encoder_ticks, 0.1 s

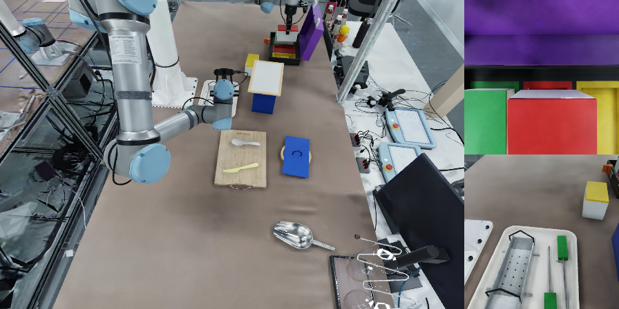R joints 34 -84 104 -20 127 -4, 323 -197 176, -7 70 -71, 100 9 -1, 45. L joints -66 -120 -73 -103 -130 -32, 685 492 149, 4 0 -100, -5 -100 0, 71. Camera 419 -1121 994, -3 57 -82, 100 7 1
2437,1093,3228,1822,3493,2001,45,1297,679,1214,880,573,1682,71

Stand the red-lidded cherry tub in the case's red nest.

2437,1093,3228,1822,3493,2001,45,1313,680,1214,873,606,1667,31
